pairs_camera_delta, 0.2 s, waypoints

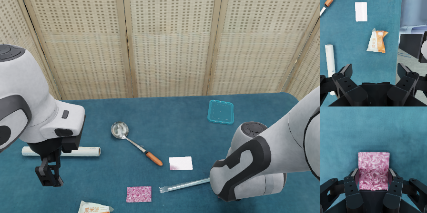R 243 288 856, 1 70 71, 4 71 -70, 53. L -240 148 603, 1 70 71, 4 71 -70, 85. Camera 835, -1 -70 -71

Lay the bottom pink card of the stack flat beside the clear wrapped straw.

R: position x=+0 y=+2 z=+2 rotation rx=+0.0 ry=-0.1 rz=-0.1 grip=-10 | L: position x=-4 y=+1 z=-1 rotation rx=+0.0 ry=-0.3 rz=+0.2 grip=+1
